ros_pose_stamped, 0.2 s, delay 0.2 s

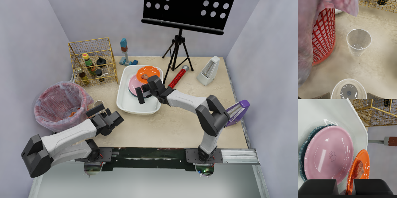R 408 -17 131, 69 43 -58, 55 22 81, 2. L 160 256 61, 59 39 -71, 55 -83 0, 74. Camera -169 -5 954, 49 1 -87, 1 -100 0
right_pose: {position: {x: 0.4076, y: -0.0167, z: 0.1307}, orientation: {x: 0.469, y: 0.756, z: 0.411, w: 0.199}}
right_gripper: {position: 0.0015}
left_pose: {position: {x: 0.1596, y: 0.2561, z: 0.0607}, orientation: {x: -0.885, y: -0.267, z: -0.365, w: 0.112}}
left_gripper: {position: 0.0736}

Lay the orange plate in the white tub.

right_pose: {position: {x: 0.4145, y: 0.0133, z: 0.0843}, orientation: {x: 0.439, y: 0.785, z: 0.405, w: 0.163}}
right_gripper: {position: 0.0000}
left_pose: {position: {x: 0.1596, y: 0.2562, z: 0.0608}, orientation: {x: -0.884, y: -0.268, z: -0.366, w: 0.113}}
left_gripper: {position: 0.0738}
